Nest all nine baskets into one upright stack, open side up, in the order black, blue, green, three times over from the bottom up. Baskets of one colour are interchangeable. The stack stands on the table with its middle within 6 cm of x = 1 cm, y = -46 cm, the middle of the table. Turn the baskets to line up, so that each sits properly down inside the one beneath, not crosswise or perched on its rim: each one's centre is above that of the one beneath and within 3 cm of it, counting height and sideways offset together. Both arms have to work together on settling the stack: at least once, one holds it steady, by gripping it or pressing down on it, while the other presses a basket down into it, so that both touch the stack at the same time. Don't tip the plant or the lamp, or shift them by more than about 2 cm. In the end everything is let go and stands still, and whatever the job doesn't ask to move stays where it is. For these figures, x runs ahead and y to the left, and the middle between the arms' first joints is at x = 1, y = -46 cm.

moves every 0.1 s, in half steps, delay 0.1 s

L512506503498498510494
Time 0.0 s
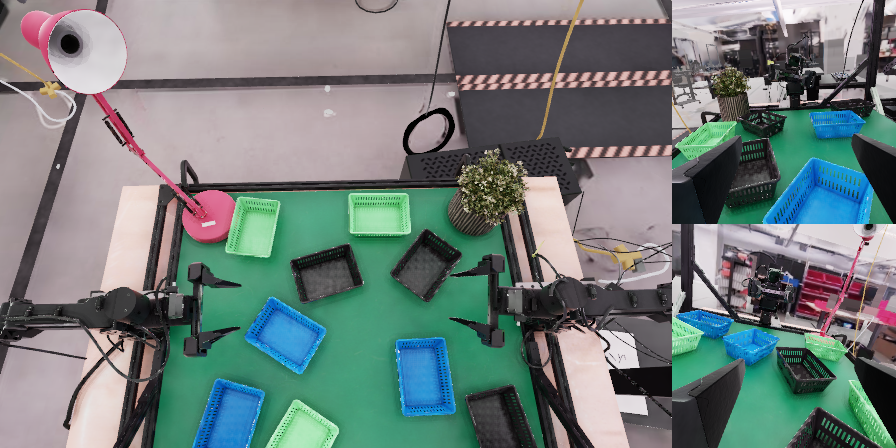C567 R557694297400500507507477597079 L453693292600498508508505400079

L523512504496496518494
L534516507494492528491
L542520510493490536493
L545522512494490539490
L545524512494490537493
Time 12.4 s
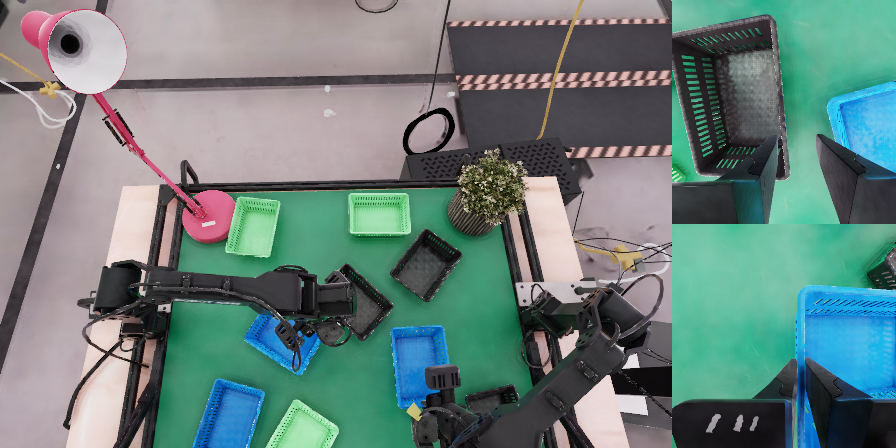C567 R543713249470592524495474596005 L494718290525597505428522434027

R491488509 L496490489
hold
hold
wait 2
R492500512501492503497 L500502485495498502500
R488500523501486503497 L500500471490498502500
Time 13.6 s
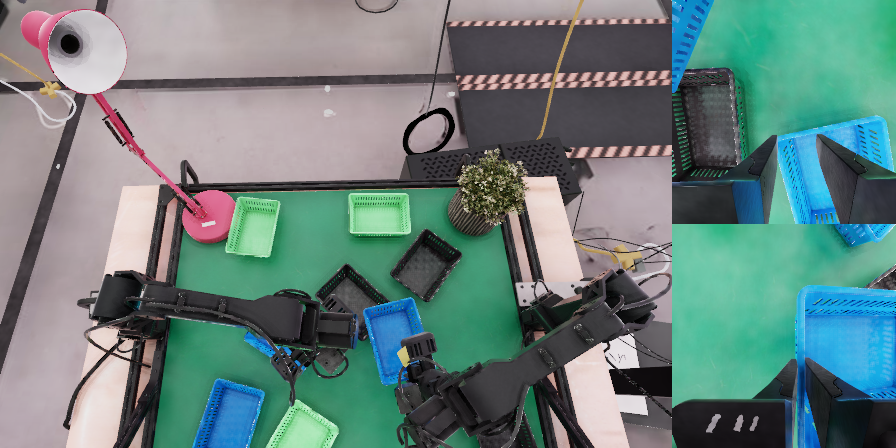C567 R536711261465592517475474593005 L493715275520598494431510428027

R475500550500472500497 L496500441482492510500
R475500550501470503497 L496500441484492512500
R476502548501470503497 L498500442485492513500
R475502550500472500497 L498498442485490513500
R476500548500474500497 L497498444486490511500
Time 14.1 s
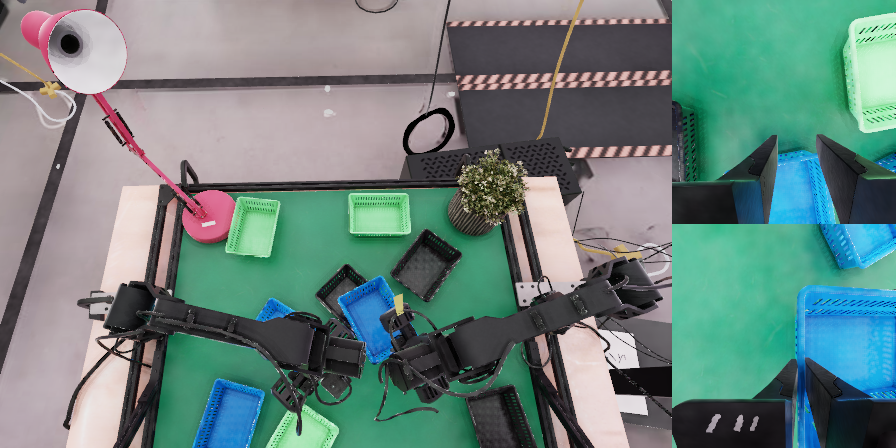C567 R529711274462592507453474584005 L492715261512598483437494423027

R484498530500482500497 L499500464492494507500
R489500526502482501497 L497502472494494508500
R490502526502484501497 L499500473493494510500
R490502528502482501497 L499498473493492510500
R493500515500488500497 L499500482495496506500
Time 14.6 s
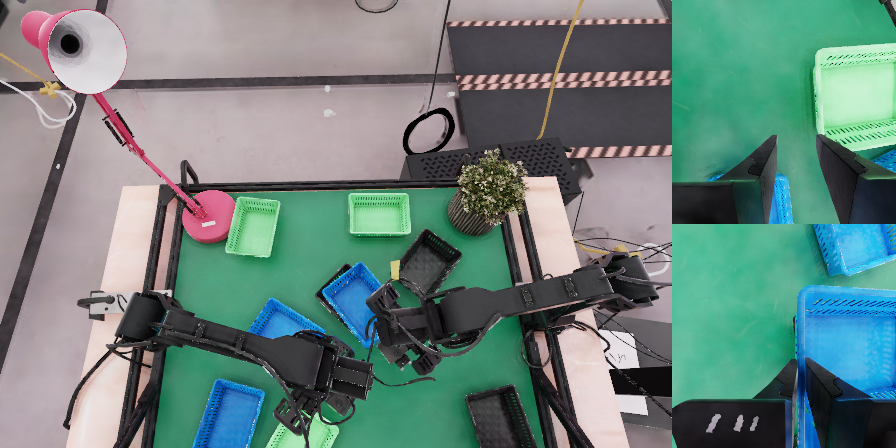C567 R526711282461592501439474575005 L492715252505597476443483420027

R495500511500490500497 L499500487496496505500
R495500511500490500497 L499500487496494505500
R496500514500490500497 L499500487496494505500
R495500511500492500497 L500502489498496505500
R496500509500492500497 L500502491498498505500
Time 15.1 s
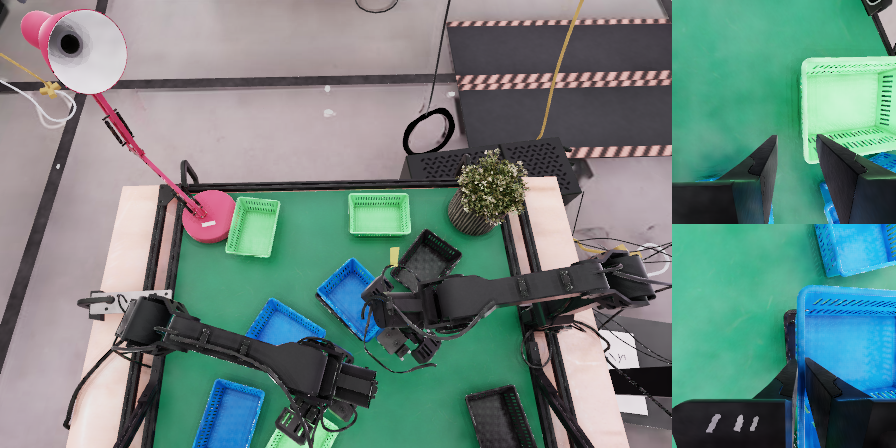C567 R524712286461592497433474570005 L492715248502596473447478418027

R496500505 L498498495
R498500505500496500497 L499498493498498504500
R498502505501496498497 L501500492498496504500
R497500507500494500497 L500500491
R498500504
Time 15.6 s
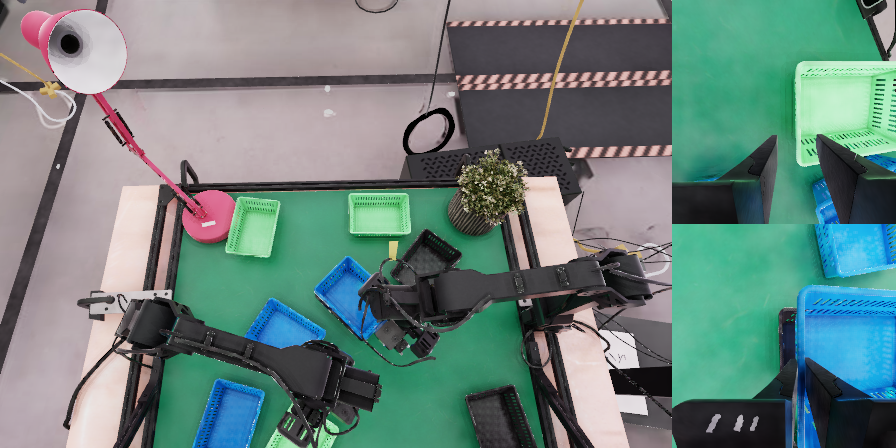C567 R524712287461592495430474567005 L492715246500596472450476417027

hold
hold
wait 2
R498514504 L499518493499498502500
R497530507503502499497 L497534488
R498540505 L498544486
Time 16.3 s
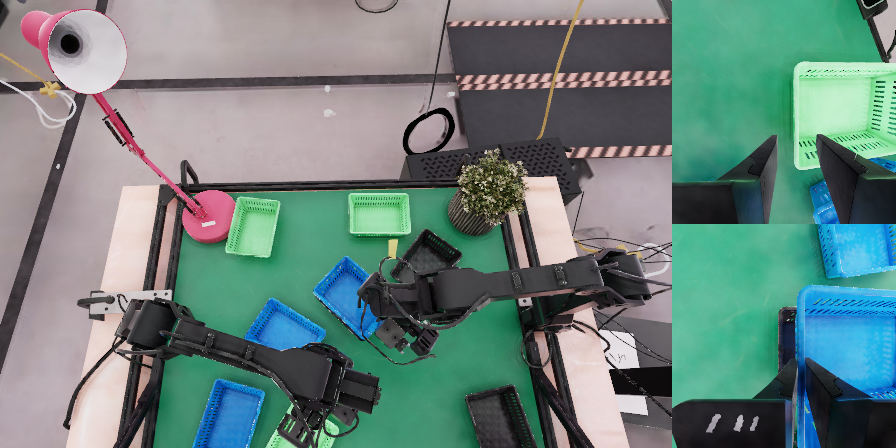C567 R523713288461592494429474566005 L491717245500596472451475417027

R499540502 L498544486498498499500
R500538500 L499538488
R499534502501502498497 L500534489
R497526501 L501524492500500500496
R500522500 L498520495
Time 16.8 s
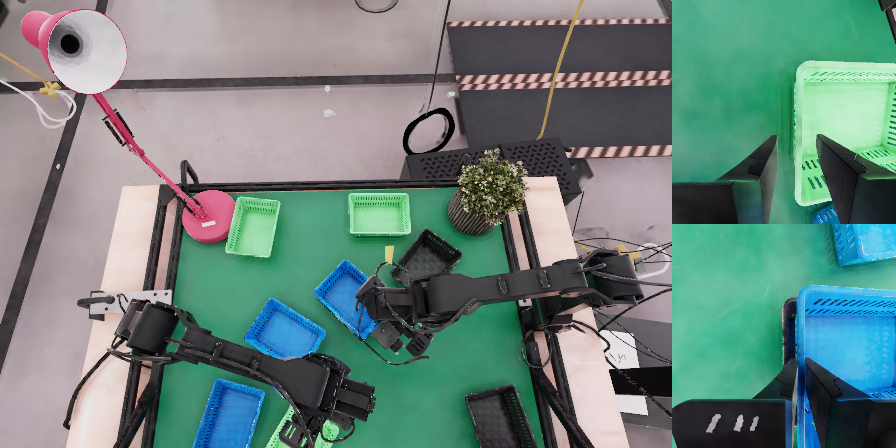C567 R523722289462592496430474566005 L491727242500596471452475416027

R498514499 L499512497499500502495
R499510502 L501508498
R500504500500500500515 L501502498498500499476
R500500500500500500516 L501500498501500498478
R499500502500500500517 L500500500501500498489
